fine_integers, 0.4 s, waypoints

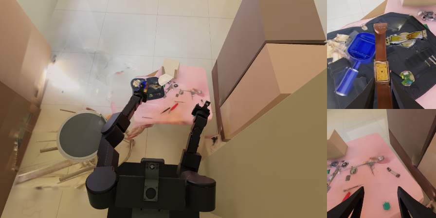R 538 -281 184, 84 -18 -51, -31 -93 -19, 50. L 692 126 44, 72 -22 -66, -29 -96 0, 23. Camera -5 -33 1332, 41 0 -91, 5 -100 2
53826,-28088,18406,-26637,5746,-15531,4960,69184,12606,4354,27249,-4009,12332,2304

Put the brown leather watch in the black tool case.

53741,-28082,18198,-26655,5768,-15530,5035,69115,12051,2451,27257,-4053,12202,0
